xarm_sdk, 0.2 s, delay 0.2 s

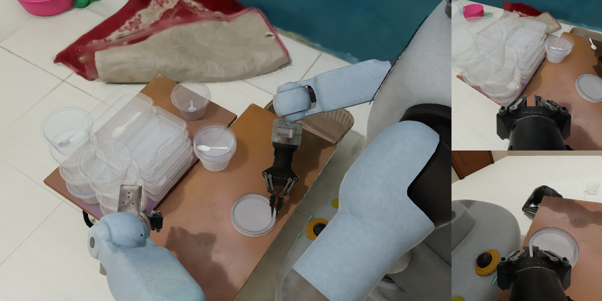R 243 44 26, -29 69 -67, 94 34 -7, 8. L 464 261 140, 32 -52 -79, -87 -49 -3, 19. Camera 16 616 1143, 32 -49 -81, -83 -56 0
right.set_servo_cartesian([242.5, 44.2, 26.2, -174.3, -48.0, 105.5])
right.set_gripper_position(64)
left.set_servo_cartesian([463.7, 261.5, 139.6, -177.6, -37.3, -62.3])
left.set_gripper_position(153)

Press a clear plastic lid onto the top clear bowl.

right.set_servo_cartesian([242.1, 44.0, 30.3, -174.4, -47.9, 105.6])
right.set_gripper_position(26)
left.set_servo_cartesian([475.2, 278.4, 138.6, -178.8, -38.8, -58.3])
left.set_gripper_position(151)
